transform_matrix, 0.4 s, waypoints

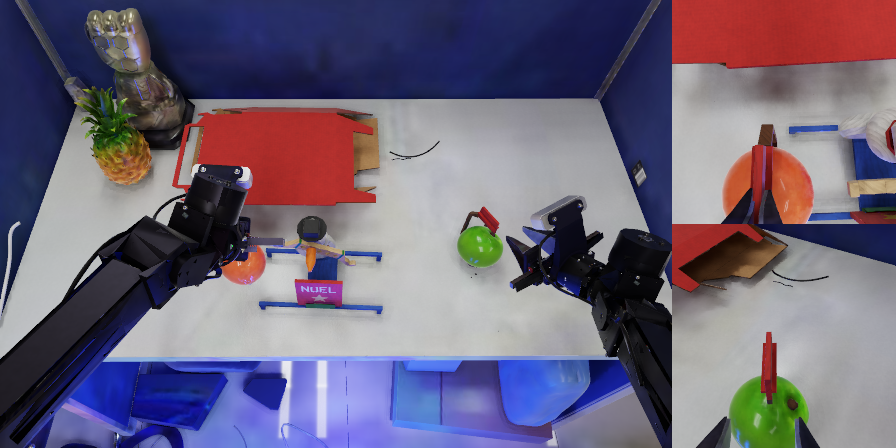R 382 -325 153, 81 40 -43, 45 -89 0, 30. L 395 119 198, 61 -10 -78, -15 -99 1, 4. Camera 4 -4 846, 52 -4 -85, -7 -100 0
right matrix: 0.385 0.447 0.807 0.382 0.191 -0.894 0.404 -0.325 0.903 -0.002 -0.430 0.153; gripper: 0.030
left matrix: 0.777 -0.150 0.612 0.395 -0.114 -0.989 -0.098 0.119 0.620 0.006 -0.785 0.198; gripper: 0.004

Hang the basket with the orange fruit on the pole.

right matrix: 0.384 0.450 0.806 0.382 0.193 -0.893 0.407 -0.324 0.903 -0.001 -0.430 0.153; gripper: 0.029
left matrix: 0.764 -0.107 0.637 0.396 -0.077 -0.994 -0.074 0.102 0.641 0.008 -0.768 0.204; gripper: 0.000
